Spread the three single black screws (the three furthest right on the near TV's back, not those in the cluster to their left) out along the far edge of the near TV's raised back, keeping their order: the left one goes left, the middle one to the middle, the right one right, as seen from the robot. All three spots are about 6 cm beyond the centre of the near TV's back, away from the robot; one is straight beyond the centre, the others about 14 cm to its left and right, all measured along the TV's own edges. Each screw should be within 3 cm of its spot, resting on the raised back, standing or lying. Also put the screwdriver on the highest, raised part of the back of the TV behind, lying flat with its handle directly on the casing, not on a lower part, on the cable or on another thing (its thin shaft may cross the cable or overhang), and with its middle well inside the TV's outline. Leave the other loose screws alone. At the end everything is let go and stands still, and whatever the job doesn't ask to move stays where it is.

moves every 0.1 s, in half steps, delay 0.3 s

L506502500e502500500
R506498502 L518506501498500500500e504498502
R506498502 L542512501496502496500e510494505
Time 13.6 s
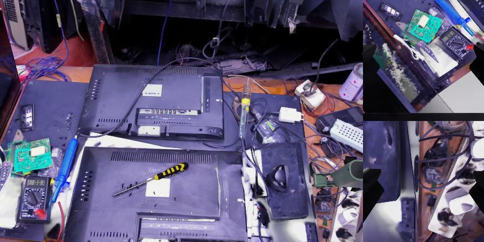C555 R602713344501597525600501492076e617694281 L386642358504596527570516430077e341623349

L564518502494502494500e516492507
L584522502494504494500e525488510
L602528501494504494500e531484512
L616536500491504493500e537482514
L628542500491506493500e541482513
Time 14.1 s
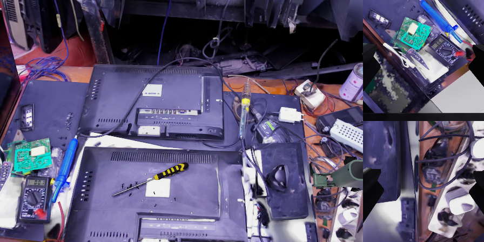C555 R602713344501597525600501492076e617694281 L401645358509597523568511427077e346621350

L634550499493506492500e545480515
L638558499495506490500e549480513
L636566501495506490500e553480513
L634572501497506492500e557478512
L628578502500506494500e561478510
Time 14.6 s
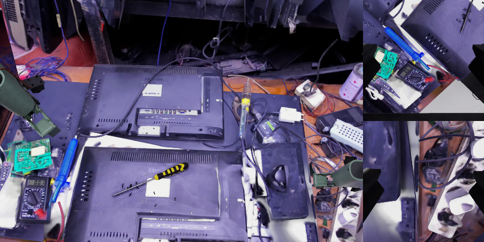C555 R602713344501597525600501492076e617694281 L437657357519597516563500422077e358616354

L623584504502508494500e561478508
L611588505504508494500e559480506
L599590506506508494500e556482504
L583586507506510494500e552484501
L573584507506512496500e550486501
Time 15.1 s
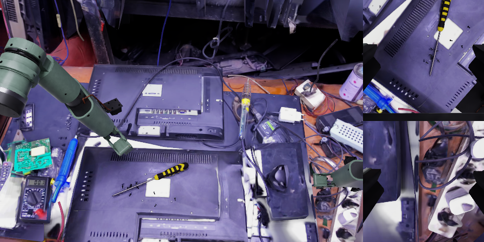C555 R602713344501597525600501492076e617694281 L475679357529595514556495417077e375610357

L561582506506512496500e548488499
L547576507506510498500e542490497
L535566508506510498500e538490498
L526558506506510498500e530492498
L514548507504508500500e524494496
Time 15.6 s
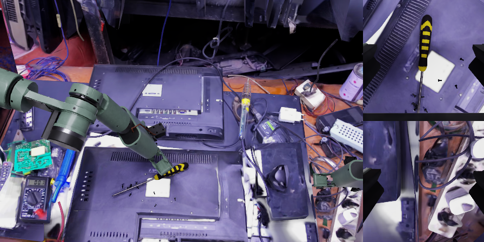C555 R602713344501597525600501492076e617694281 L492698358535593515547497412077e387607357

L506536506502506500500e516496499
L500522506e508500499
L496510506e502502500
L492506505
L492506505
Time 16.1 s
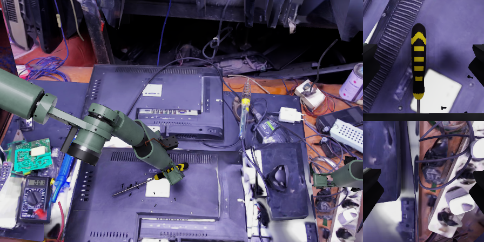C555 R602713344501597525600501492076e617694281 L498708358538591515541498409077e393605356

L492506505
L492506505
L490506505
L494502504
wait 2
L496512502500498500461
L494524504502498500461
L494528504500498500468
L494528504500498500487
L496528502
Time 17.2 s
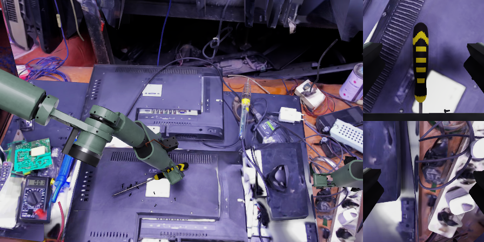C555 R602713344501597525600501492076e617694281 L497710359537591517541500409051e394607356

L500528500
L500522500
L500518500
L500512500
L500508500
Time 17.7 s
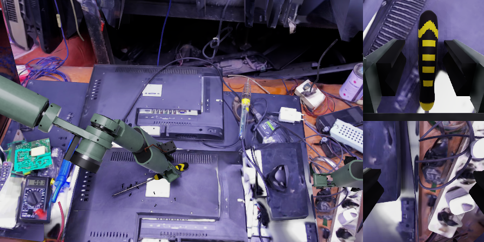C555 R602713344501597525600501492076e617694281 L496717360537591517542500409036e393611356

L500504500500500500476
L500500500500500500476
L500500500500500500482
L500500500500500500492
L500500500500500500492
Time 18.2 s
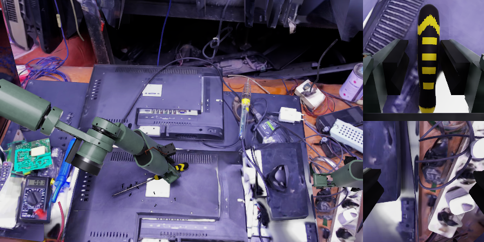C555 R602713344501597525600501492076e617694281 L496719360537591517542500409020e394613356

L500500500500500500492
L500488500
L500476500
L500472502
L500470502
L498470504
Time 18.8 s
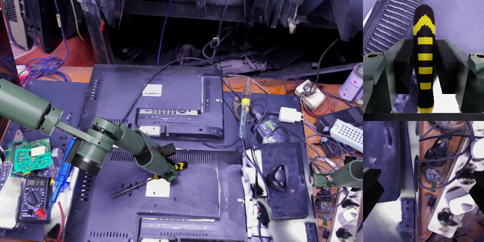C555 R602713344501597525600501492076e617694281 L497717360537591516542499409020e393611356

L498470504
L498472504
L498474504
L496474506
L497472508
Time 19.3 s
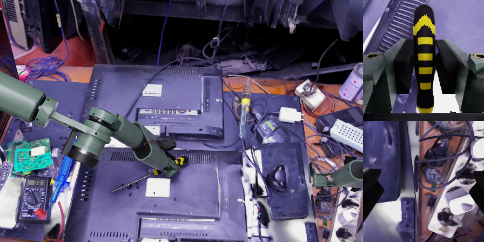C555 R602713344501597525600501492076e617694281 L496710360537591517542499409020e393606356

L497472510
L497472508
L496482504
L498494502
hold
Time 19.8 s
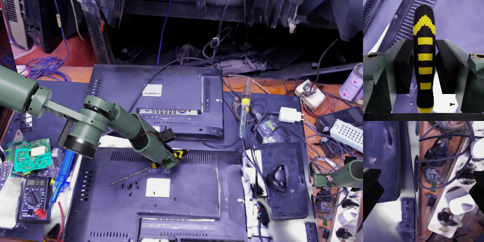C555 R602713344501597525600501492076e617694281 L495703362537591517542499409020e391602356

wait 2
L497506512498498502490e502500500
L485520541496488504490e504502500
L469536582494474506490e506504500
L451548615495462508490e510508499
L435552643495454508490e510510499
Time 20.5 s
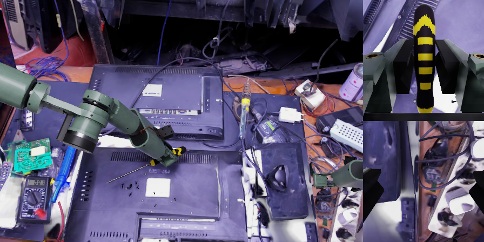C555 R602713344501597525600501492076e617694281 L494703366535592517545499411020e391601356

L422548655496450506490e512512499
L411540668498446502490e512512499
L405526669502446500490e512512499
L402510661506448498490e512512499
L407496644508456497490e510512499
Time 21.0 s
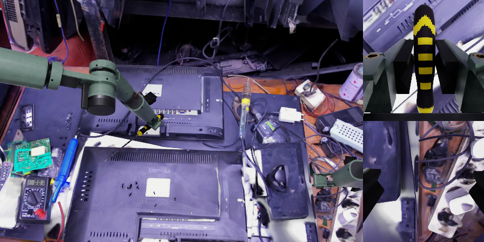C555 R602713344501597525600501492076e617694281 L475715405521594525579499438020e393603356

L420486623510464495490e508510499
L440484590508472495490e506508500
L463488553506484498490e504506500
L487496519e502502500
L498500504
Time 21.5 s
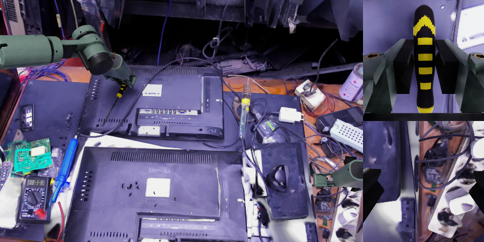C555 R602713344501597525600501492076e617694281 L453714441512592538596499472020e396605356

hold
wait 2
L500512500
L500524500
L500526500
L500526500
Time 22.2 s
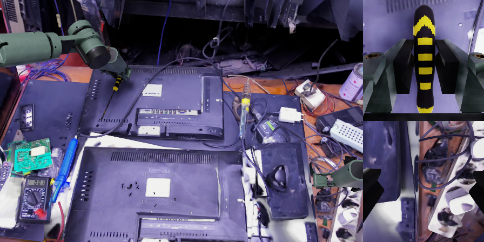C555 R602713344501597525600501492076e617694281 L452714443511591539596499474020e396607356

L500528500
L500528498
L500524498
L500522500
L500516500
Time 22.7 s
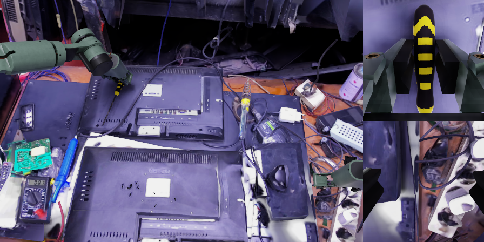C555 R602713344501597525600501492076e617694281 L452722443511591539597499474020e398612356

L500512500
L500506500500500500514
L500502500500500500514
L500500500500500500512
hold
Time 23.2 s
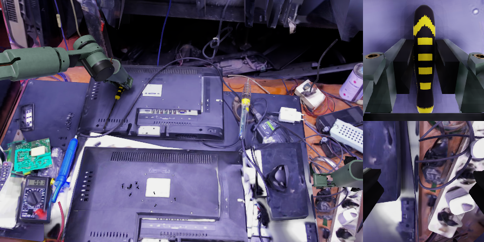C555 R602713344501597525600501492076e617694281 L452725443511591539597499474020e399615355

hold
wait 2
L500488500
L500476500
L500470500
L500470500
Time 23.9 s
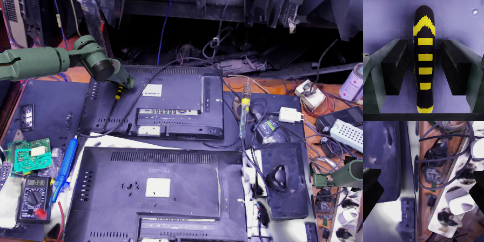C555 R602713344501597525600501492076e617694281 L452725443511591539596500473031e398614355

L500470500
L500470500
L500472500
L500472500
L500472498
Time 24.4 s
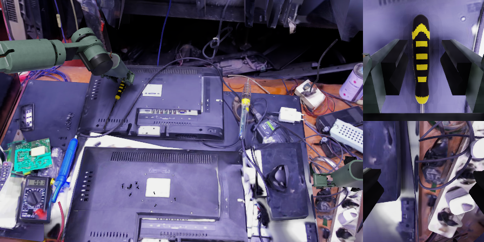C555 R602713344501597525600501492076e617694281 L452717442511591539596499473031e397608356

L502470498
L502470496
L500472498
L502472498
L502472496
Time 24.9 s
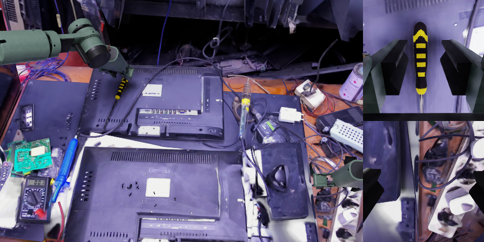C555 R602713344501597525600501492076e617694281 L453710441511591539596499473031e395603356

L502470494
L502470494
L502470494
L502482498
L500494500
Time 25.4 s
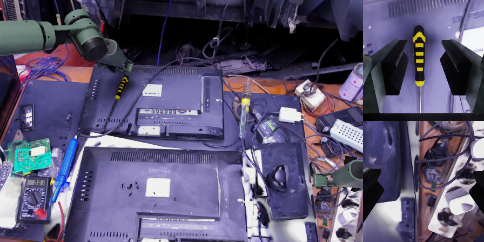C555 R602713344501597525600501492076e617694281 L453703440511591539596499473031e394597356

hold
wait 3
L504502496498500498500e500502500
L511508481496496498500e502504500
L523518460492492497500e508506499
L534526442488490497500e510508499
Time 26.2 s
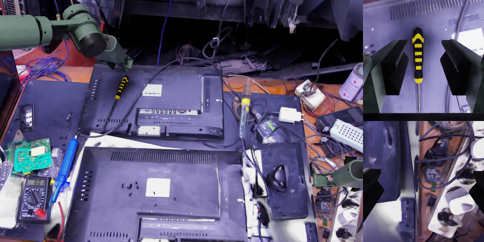C555 R602713344501597525600501492076e617694281 L454700439512591539596499473031e394595355

L541532423486488497500e514510499
L546536407484486495500e514512499
L549534395482482495500e516512499
L551532384480480497500e522516499
L552530376480480499500e524518496
